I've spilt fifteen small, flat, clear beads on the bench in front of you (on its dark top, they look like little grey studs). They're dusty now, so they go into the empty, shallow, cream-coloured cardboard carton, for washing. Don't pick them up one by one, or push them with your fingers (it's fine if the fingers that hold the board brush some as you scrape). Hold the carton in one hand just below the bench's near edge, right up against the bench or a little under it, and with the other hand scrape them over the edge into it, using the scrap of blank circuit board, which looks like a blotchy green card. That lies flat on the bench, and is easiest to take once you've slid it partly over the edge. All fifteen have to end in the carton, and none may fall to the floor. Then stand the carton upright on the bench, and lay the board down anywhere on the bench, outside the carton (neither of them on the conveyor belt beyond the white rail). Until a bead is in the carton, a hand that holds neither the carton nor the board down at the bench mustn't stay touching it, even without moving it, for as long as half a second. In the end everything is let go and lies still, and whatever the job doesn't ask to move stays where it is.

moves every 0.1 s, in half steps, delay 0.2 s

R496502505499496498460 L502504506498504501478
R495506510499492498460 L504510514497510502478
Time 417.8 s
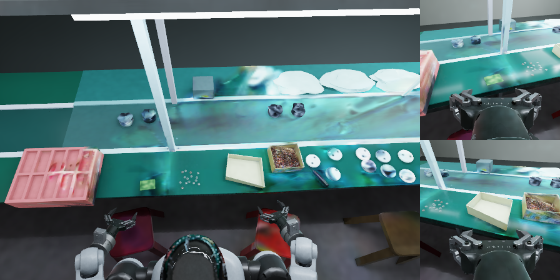C561 R571797331475557579595501530102e574757186 L400797322515558580598501480102e406748176

R488514522496484498460 L507520529495522503484e409490536
R484520531494478494472e601490547 L506528539493528507500e380482557
R481520541493472493484e619484564 L505534544491532508500
R478526540492468491493 L508536547492534505500
R479526542493468493500 L505536549492534505500
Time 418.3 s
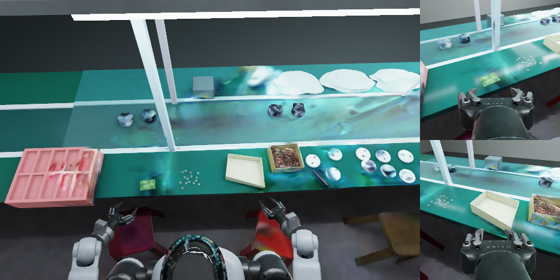C561 R567800337465560572590499544046e588756194 L403802330528563573592504461081e387746187

R479526542493470493500 L502538548491534508500e393464604
R480524543493470493500e596468598 L502536548491532508500e398452612
R480524543493470493500e595456605 L501538547489532509500
R484528541492470491500 L501538547489534509500
R481528541492470491500 L502536548491534508500
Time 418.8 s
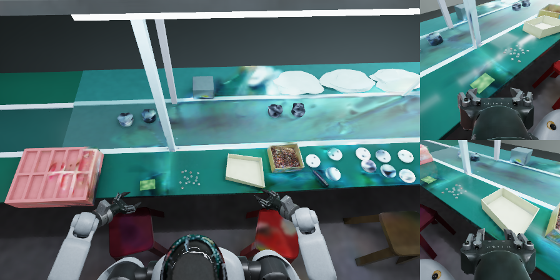C561 R561806347451567556574497567046e611752217 L406810342545570556575505434081e363738213

R483524544492470491500 L500538548490532506500
R483524544493470493500e545462619 L497538544490530506500
R495514529497482495500e526468571 L488526526493518507500
R496516527496482493500 L494524532494520506500
R483520532493474493500 L504528543493528507500
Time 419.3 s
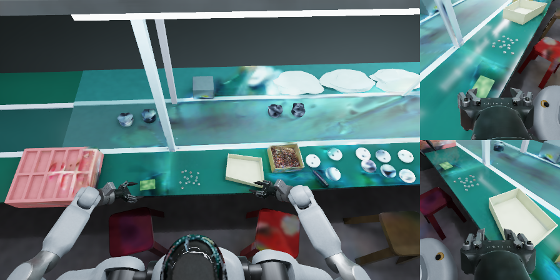C561 R556812357443573538553498585046e623746246 L407818353554577535551503414081e353734245

R484520546495472492500 L505534549492530505500
R482516547497476495500 L501530542492528505500
R488510534496484498500 L497522528495518503500
R493506523497492499500 L496520519497516502500
R496506517499494498500 L496524512496518505500
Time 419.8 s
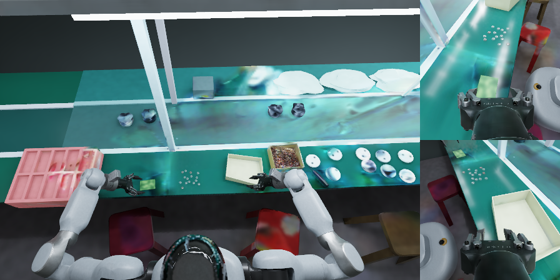C561 R552816364441578523535499594046e622749261 L409825360557580517530499405081e359747261

R495506510499494498500 L501522513495514503500
R495504508499494498500 L498518508495512503500e507492541
R499504506 L497514507497510502500e502484532
R499502503 L494512506498508504500
L494512506497508502500
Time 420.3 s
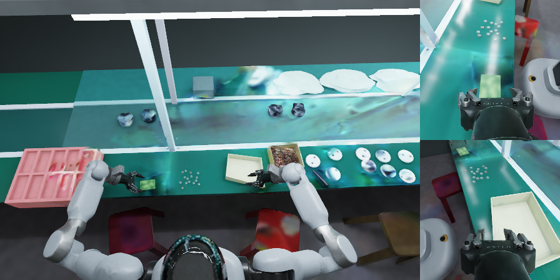C561 R551817367441579519531500595046e620751267 L408830363555583506516497401081e363749272

L502512503498510501500
L499512506498508501500e504488526
L498508504e498482520
L495504503
Re503492505 L493502500
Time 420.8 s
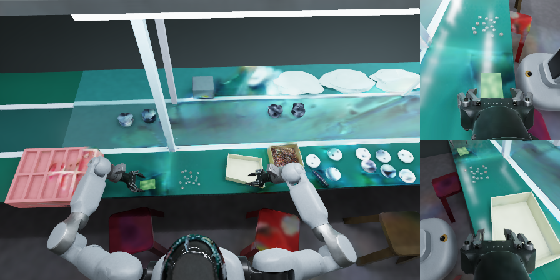C561 R551817367441579519531500595046e620751267 L409832363555583501510495401081e364748276

Re505492504
hold
hold
hold
hold
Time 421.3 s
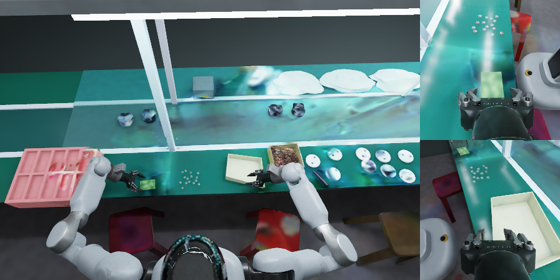C561 R552817367441579519531500595046e620751267 L408832363555584501510495401081e364747277

L499504503
L500508504
L503508505
L503508505
L502510506e500486514
L503508505e497482514
L497508499
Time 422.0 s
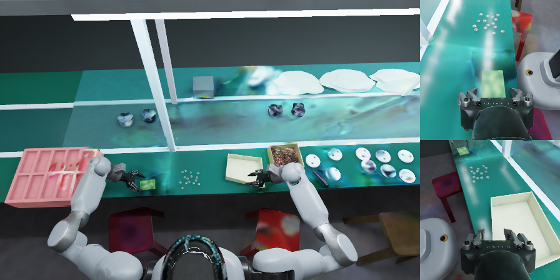C561 R551817367441579519531500595046e620750267 L408834365555583502510495401081e364747278

L497508499
L500508500
L503508501
L504510500e499490510
L500500500
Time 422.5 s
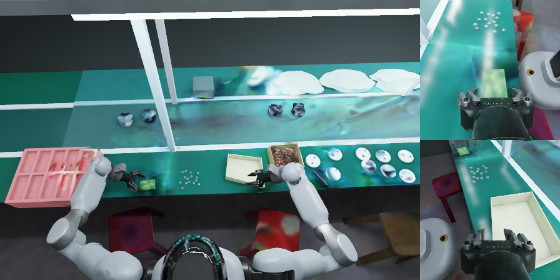C561 R551817367441579519531500595046e620750267 L408836365555584502510496401081e364745279

L500500500
hold
L504500500
hold
hold
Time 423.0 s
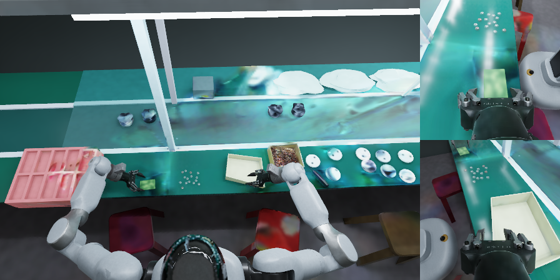C561 R551817367441579519531500595046e620751268 L407835365555584502510495401081e364745279

R494510502500500500486 L506502494
R487520501500498500486 L508504490
R474536500498496501490 L509504477
R466546503 L507504470
R471540502500498500468 L505502456
R478528500500498500468 L505502452e475474468
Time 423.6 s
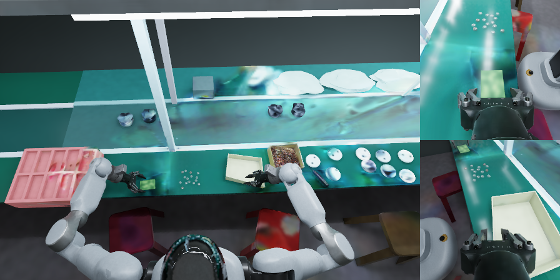C561 R547824367441579518529500596026e618754269 L409836361555584502510496401081e362744276

R488514500500500500479 L504502465e482476479
R493508497498500501495 L505502471
R494508494498500501494 L505502471
R494508494498500501495 L502504470
R495508496 L502502477
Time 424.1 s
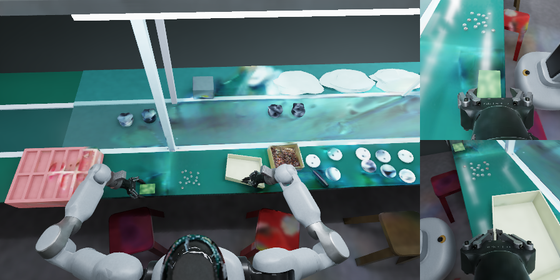C561 R545826368441578518529499596006e616756270 L409836354555584502510496401081e358740271

R494508494 L503502482
R494508494 L501502487
R494508494 L501502487
R494508494 L502502485
R494508494 L501502483
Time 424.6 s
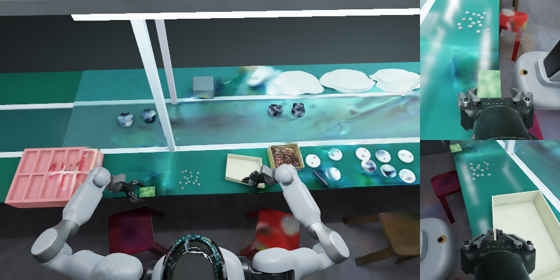C561 R545826368441578518529499596006e616756270 L409836351555584502510496401081e357739268

R494508494 L502502485
R494508494 L501502490
R494508494 L501502494
R494508494 L500502496
R494508494 L500502496
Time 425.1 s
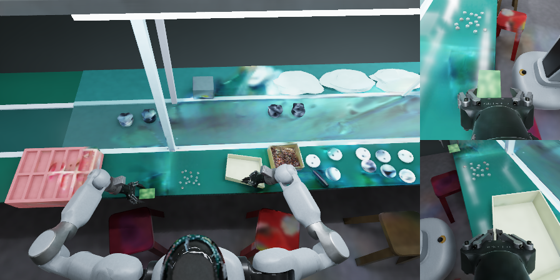C561 R545826368441578518529499596006e617755270 L410836348555584502510496401081e355736265

R494508494 L501502497
R494508494
R494508494
R494508494
R494508494
R494508494
R494508494
R494492494 L499498498506500501500
R493476493 L500492500512500500500
R491454486 L503488498523502502500
R490438488 L507486500533502503500
R479452478502496499495 L516488495536502501500
R468472468 L519492493537502502500
R460488459 L515494490537502502500
